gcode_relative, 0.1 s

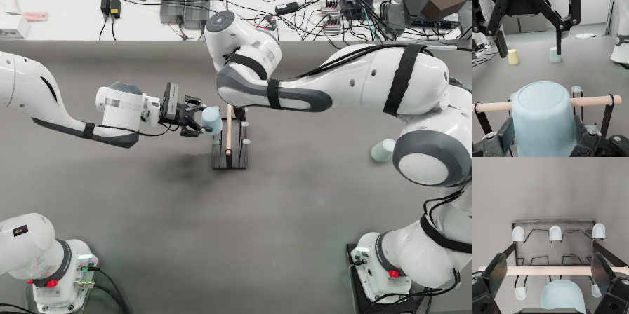R 450 -60 246, 0 -19 -98, -100 3 -1, 85. L 433 46 194, -1 -94 -35, -100 2 -2, 69. Camera -69 -8 1029, 40 -3 -92, -3 -100 2

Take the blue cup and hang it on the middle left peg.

T1 G91 G1 X0.2 Y-12.7 Z-7.3 A0.0 B0.0 C0.0 S85.2
T2 G91 G1 X0.2 Y0.2 Z-8.2 A0.1 B-0.1 C0.1 S28.0
